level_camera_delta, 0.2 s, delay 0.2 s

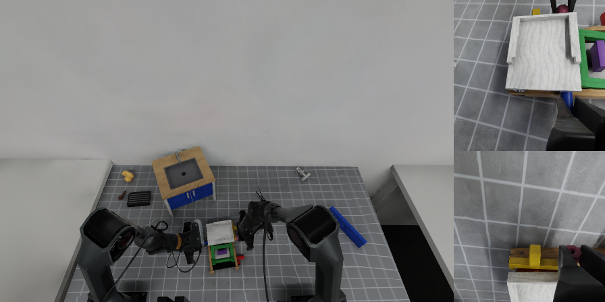R 55 927 321, -26 96 -5, 15 -1 -99, 16. L -90 924 297, 58 78 22, 15 16 -98, 13. Camera 965, 0 78 63, 100 0 0

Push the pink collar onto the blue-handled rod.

R501500500500500501484 L500499500500500499516
